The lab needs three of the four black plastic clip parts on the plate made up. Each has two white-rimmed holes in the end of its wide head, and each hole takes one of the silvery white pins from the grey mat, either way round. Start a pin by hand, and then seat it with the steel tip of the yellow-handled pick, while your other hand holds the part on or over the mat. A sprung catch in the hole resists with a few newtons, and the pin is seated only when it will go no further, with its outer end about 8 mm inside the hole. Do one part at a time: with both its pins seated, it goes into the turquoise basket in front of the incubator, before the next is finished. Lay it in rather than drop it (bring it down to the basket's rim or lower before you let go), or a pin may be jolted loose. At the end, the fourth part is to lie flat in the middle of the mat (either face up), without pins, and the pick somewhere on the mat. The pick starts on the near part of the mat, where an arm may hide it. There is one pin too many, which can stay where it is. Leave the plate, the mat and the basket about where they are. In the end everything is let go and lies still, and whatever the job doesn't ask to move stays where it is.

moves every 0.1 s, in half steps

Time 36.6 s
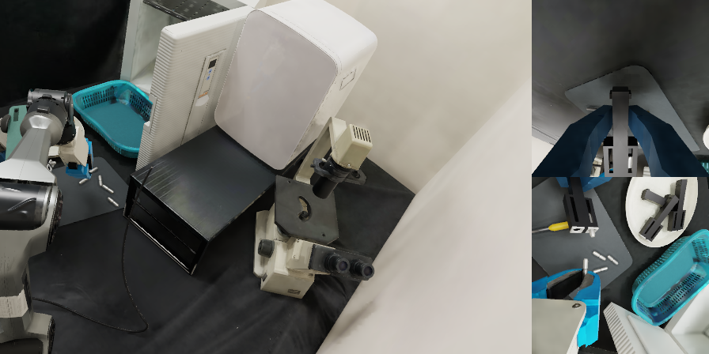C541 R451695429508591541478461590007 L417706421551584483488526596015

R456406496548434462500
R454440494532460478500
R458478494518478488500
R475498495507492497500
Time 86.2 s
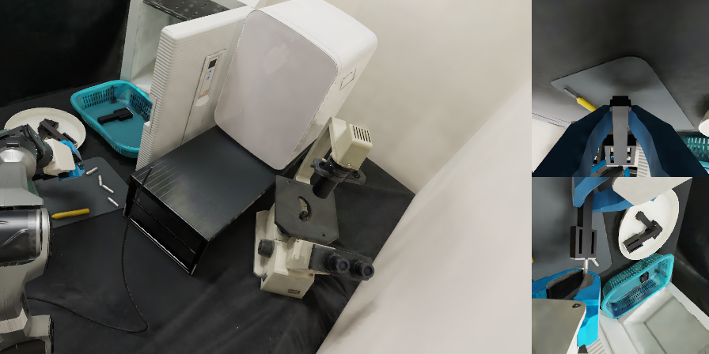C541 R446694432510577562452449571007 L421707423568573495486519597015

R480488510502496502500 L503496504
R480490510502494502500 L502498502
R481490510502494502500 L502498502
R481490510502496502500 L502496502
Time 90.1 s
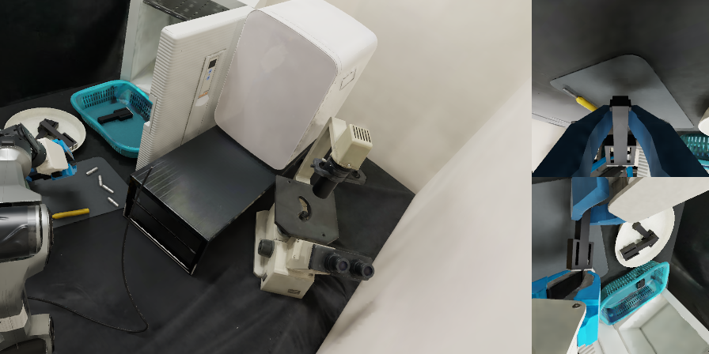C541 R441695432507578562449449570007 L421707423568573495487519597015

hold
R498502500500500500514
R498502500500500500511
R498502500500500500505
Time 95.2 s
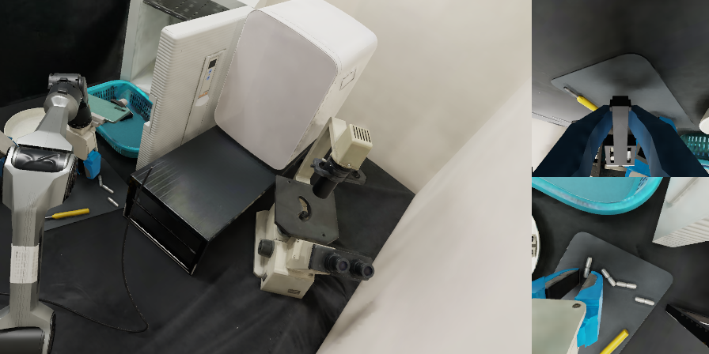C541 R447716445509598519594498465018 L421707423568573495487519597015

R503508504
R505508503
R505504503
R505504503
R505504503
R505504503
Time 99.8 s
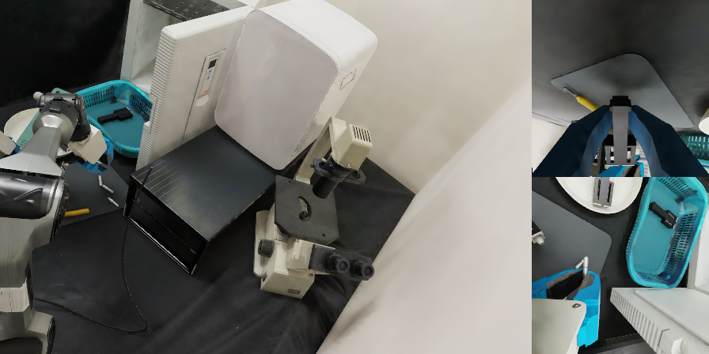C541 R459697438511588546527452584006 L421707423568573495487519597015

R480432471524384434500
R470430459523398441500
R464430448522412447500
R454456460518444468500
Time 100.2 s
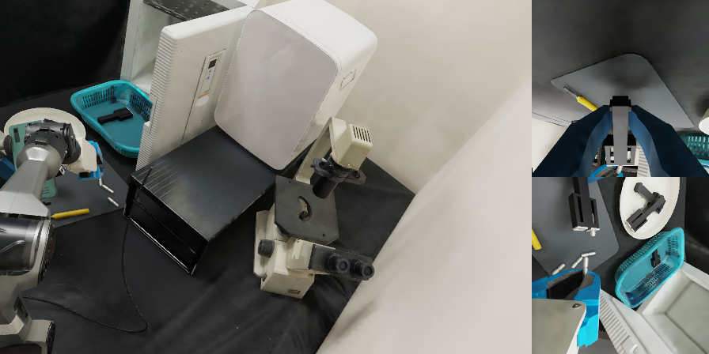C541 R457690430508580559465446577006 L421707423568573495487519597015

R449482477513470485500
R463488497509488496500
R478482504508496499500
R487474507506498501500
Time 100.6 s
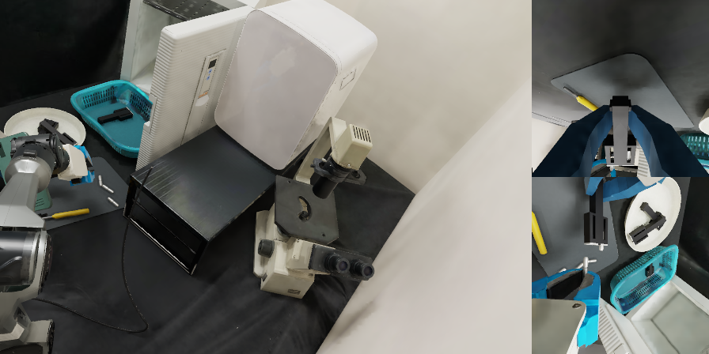C541 R453691428507578562457447573006 L421707423568573495487519597015

R489474506506498501500
R489474504506498501500
R489474504506498501500
R489476504506498501500
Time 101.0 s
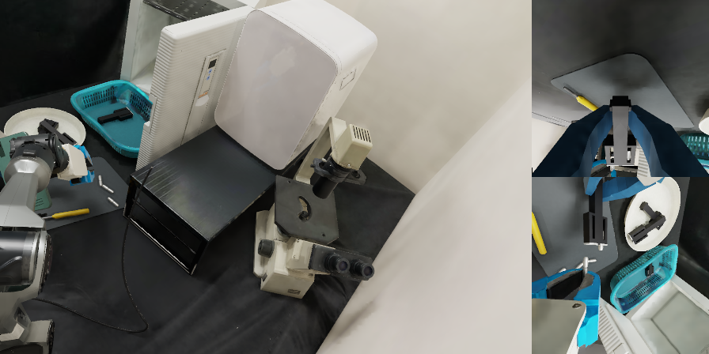C541 R453691428507578562457446573006 L421707423568573495487519597015

R489476504506498501500
R489476504506498501500
R489476504506496501500
R489476504504496501500
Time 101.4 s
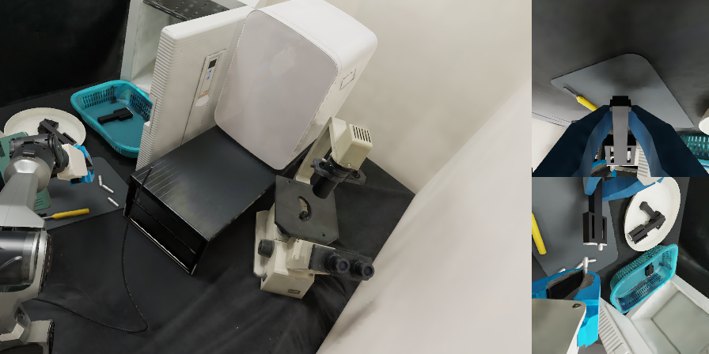C541 R453691428507578562457446572006 L421707423568573495487519597015

R489476504504496501500
R489476504
R489474504
R491474504
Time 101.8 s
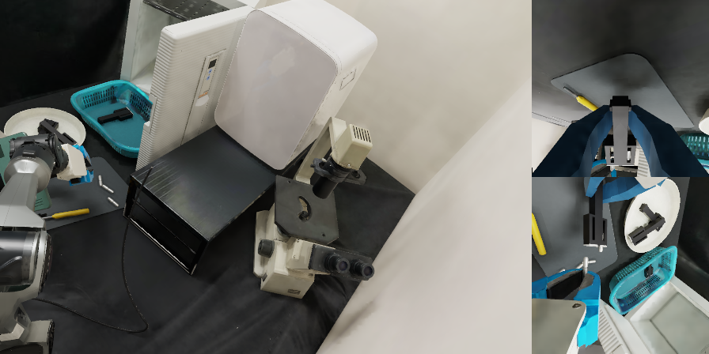C541 R453691428506578562456446572006 L421707423568573495487519597015

R491474504
R491480506
R493486505502500500500
R489480506504498501500
R487474505506498501500
R487470507506498501500
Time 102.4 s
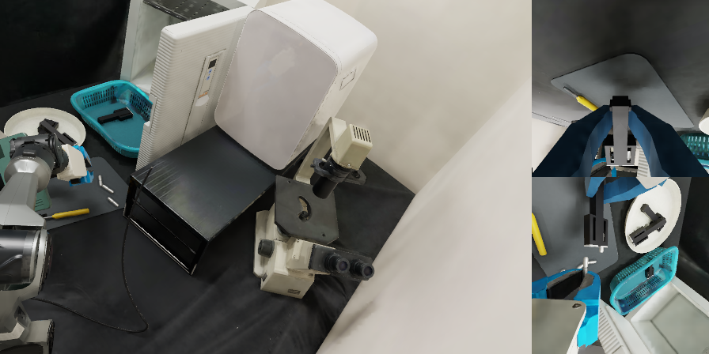C541 R453692428506579562456447572006 L421707423568573495487519597015

R487468507506498501500
R478474504506494501500
R472478503504492501500
R474478503504494501500
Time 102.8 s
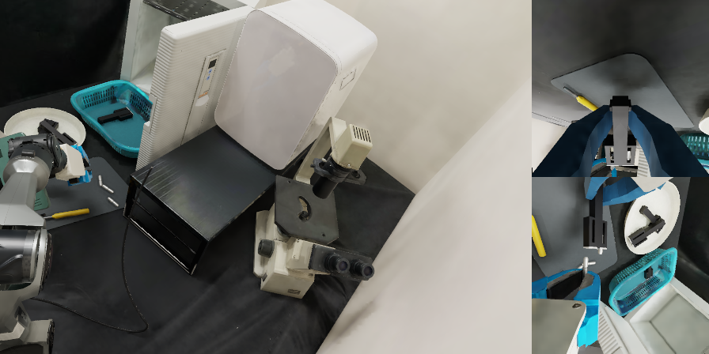C541 R451692428506579562455447572006 L421707423568573495487519597015

R474480503504494501500
R476482503504494501500
R476484503502494502500
R476486503502494502500
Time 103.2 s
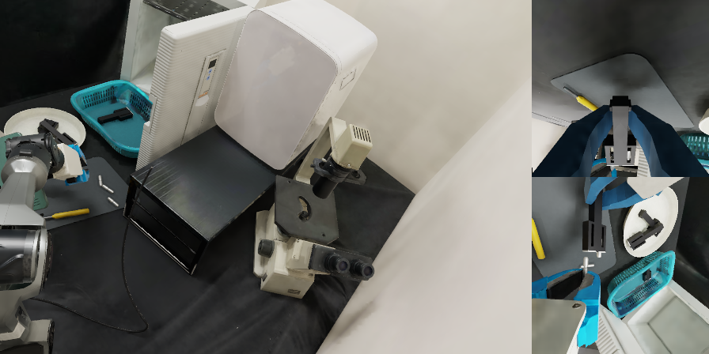C541 R450692428505579562454447571006 L421707423568573495487519597015

R474488501502494502500
R472488501502494502500
R472488501502494502500
R472488501502494500500
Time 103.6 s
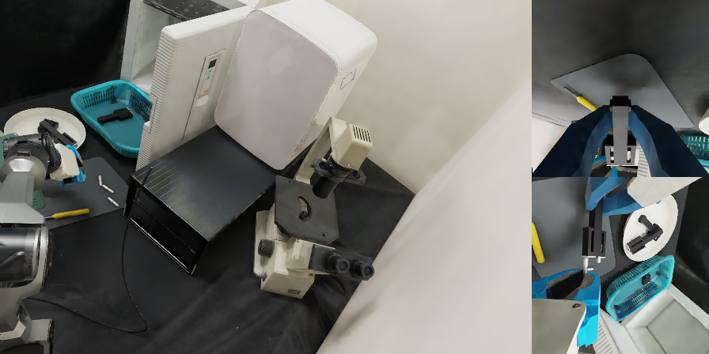C541 R448693428504579561453448571006 L421707423568573495487519597015

R478486500
R480484502
R482484501 L502496502
R482484501 L502496502
R482484501 L502496502
R482484501 L502496502
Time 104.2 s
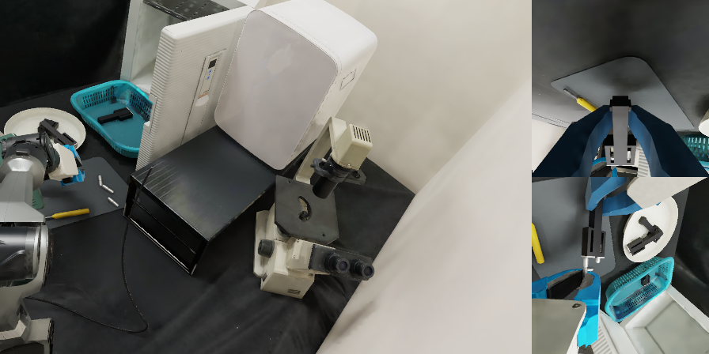C541 R447693428504579561452448570006 L421707423567574495487519597015

R482484501 L502496500
R484484501 L502496500
R486488501 L504496501
R498490500 L504496501
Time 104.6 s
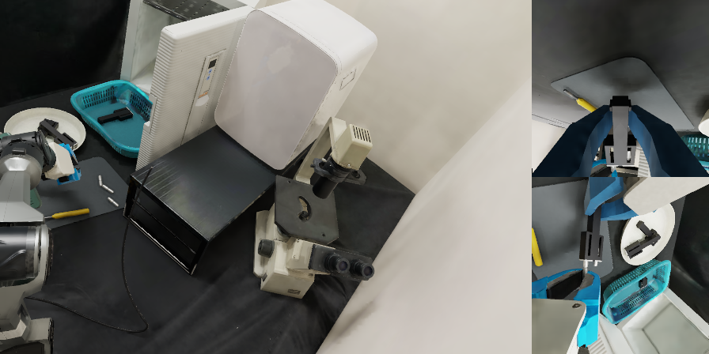C541 R445693428503579561450448569006 L421707423567574495487518597015

R500490502 L504496501
R503488504 L504496501
R503488504 L504496501
R503488504 L502496502
R503488504 L502496502
R503490504 L502496500
R502490502
R502490502
R502492502
R498496500500500502500
R494502499
R492506500498498500500
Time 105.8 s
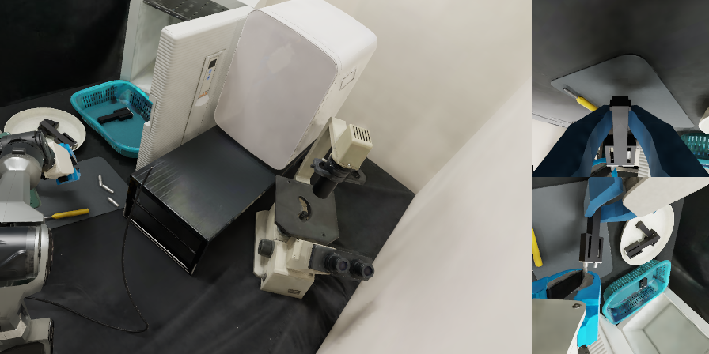C541 R445692428503579561451448570006 L421707423568573495487518597015

R494506499
R489508498
R487510498498496500500
R489508498
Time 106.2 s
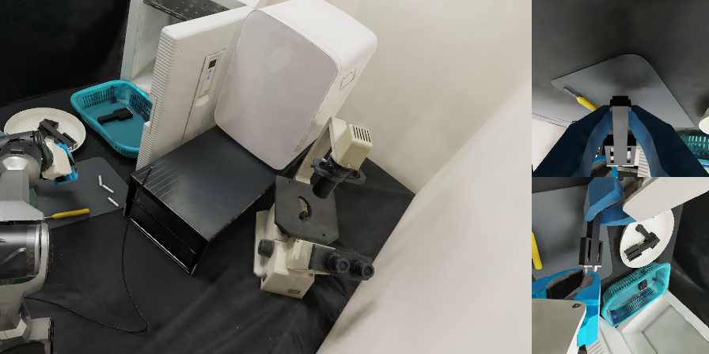C541 R443693427502580561450448569006 L421707423568573495487519597015

R494506499
R496504501
R496504501
R496504501
R496504501
R496504501
R498504500
hold
R498504500
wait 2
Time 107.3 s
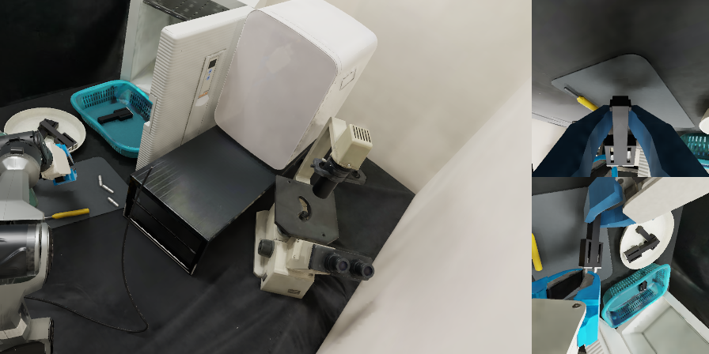C541 R443694427501580560450448569006 L421707423568573495487519597015

hold
R498502500500498498518
R500502500500498498518
R500502500500500498511
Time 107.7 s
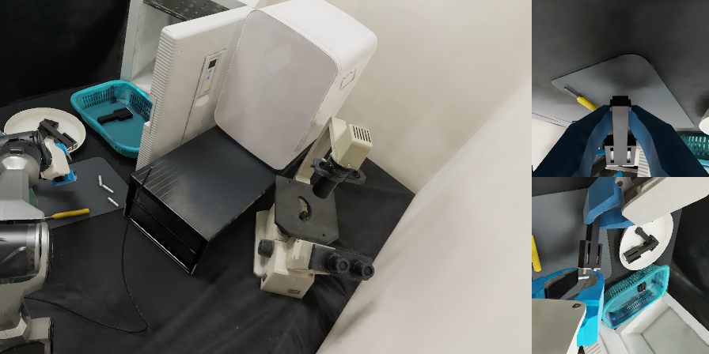C541 R442694427501580560449448569023 L421707423568573495487519597015

hold
hold
R506502501
R520486496
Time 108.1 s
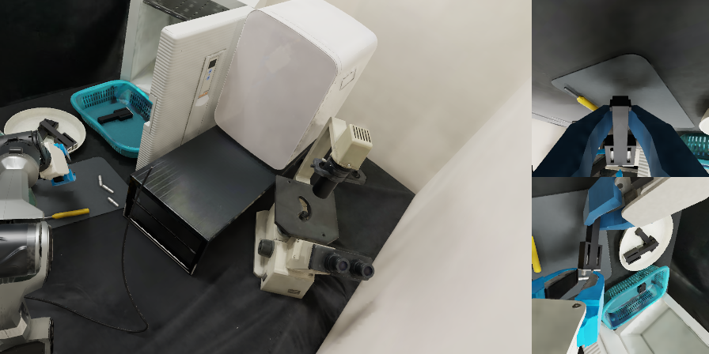C541 R442694427501580560449448569023 L421707423568573495487519597015

R529470492
R540482464483504495500
R547502438464510493500
R536536422438510494500
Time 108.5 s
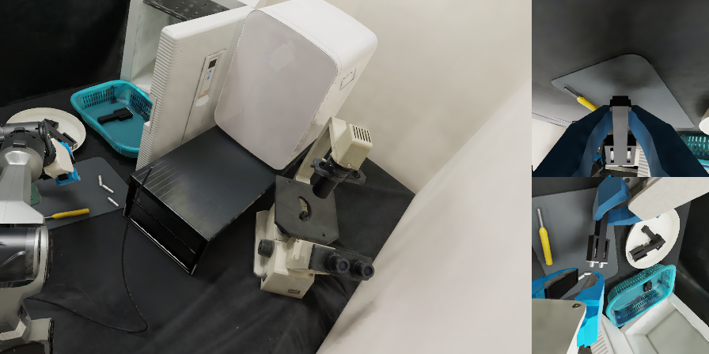C541 R446691423504585552449457574023 L421707423568573495487519597015

R525560418417510493500
R516580422422504498500
R508590423434500504500
R507578442456498506500
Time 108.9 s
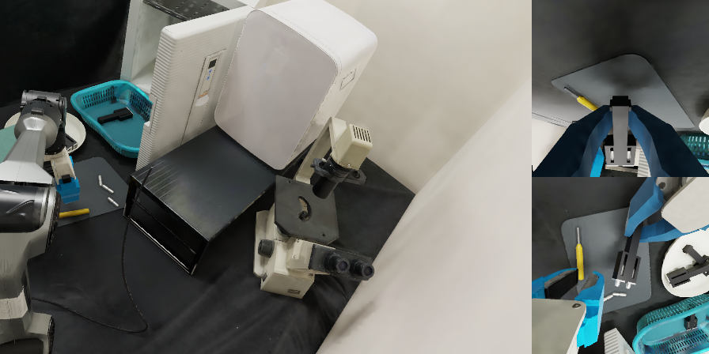C541 R448703413505598517450488586023 L421707423568573495487519597015

R505560464472500503500
R503532481486502501500
R504514489492502501500
R504502491
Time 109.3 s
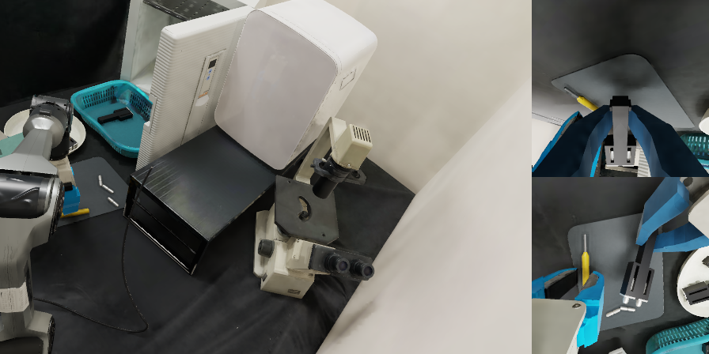C541 R448709411504599509450494586023 L421707423568573495487519597015

R504500491
R504500491
R504500491
R506500491
R506500491
R506500491
R504500491
R504500491
R505500493
R505498495
R503498495
R503498495
R503500493
R502500491
R502500491
R506508487494502499500
R507516482491504498500
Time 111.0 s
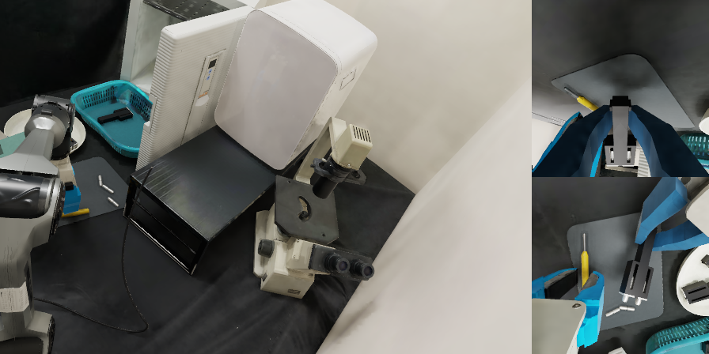C541 R448709411504600509450494586023 L421707423568573495487519597015

R507524484489504498500
R506526489492504500500
R505524493492504500500
R505518495494504499500
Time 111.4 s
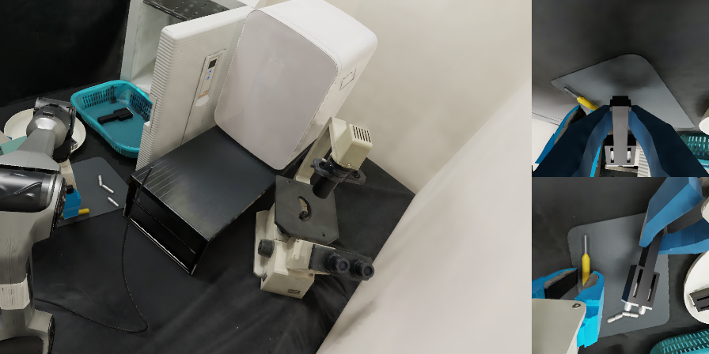C541 R448713410505600505450498587023 L421707423568573495487519597015

R505518495
R504516497
R504514497
R504512497
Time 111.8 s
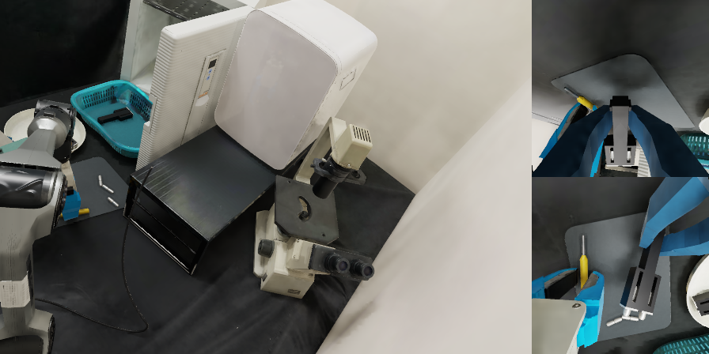C541 R448715410505600505450498587023 L421707423568573495487519597015

R505512493
R504510491
R506508489
R506508489
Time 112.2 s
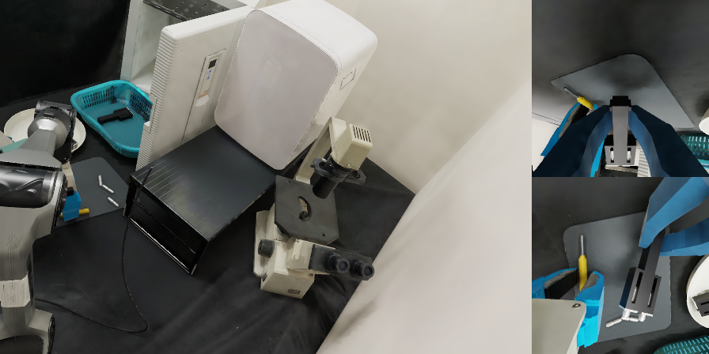C541 R448715410505600505450498587023 L421707423568573495487519597015

R504506491
R504506491
R504506491498502500500
R504506491
R504504491
R504504491
R504504491
R504504491
R504504491
R504504491
R504504491
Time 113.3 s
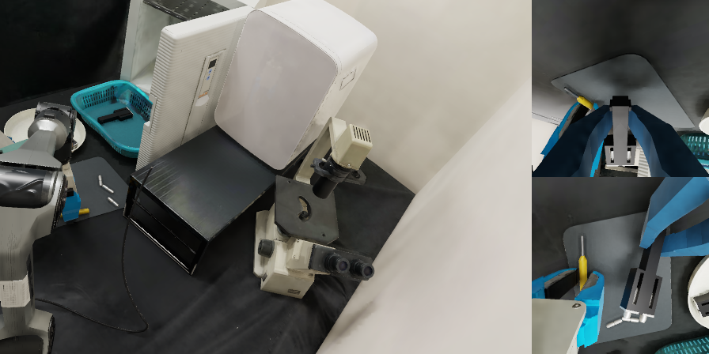C541 R448716410504600505450498587023 L421707423568573495487519597015

R505502493
R505504493
R503502493
R503502495
R503502495
R503502495
R503502495
R503502495
R503502495
R503502495
R501502496
R501502496
R501502496
R501502496498500500495
R501502496498500500495
